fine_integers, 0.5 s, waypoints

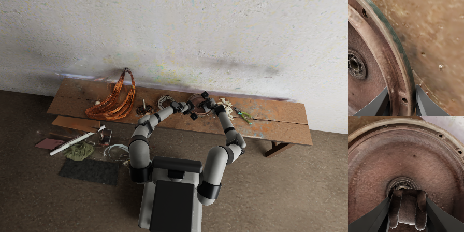R 603 -159 62, 50 45 -74, 70 -71 4, 34. L 558 -71 32, 31 -37 -87, -56 67 -48, 24. Camera -155 10 1281, 46 3 -89, 10 -99 2
60304,-15874,6172,-25144,-10528,-9902,3369,55768,-7090,3181,-9803,27153,-7022,2400

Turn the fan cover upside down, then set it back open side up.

60586,-18074,4518,-26272,-11402,-9322,0,55782,-7100,3205,-9796,27146,-7033,0
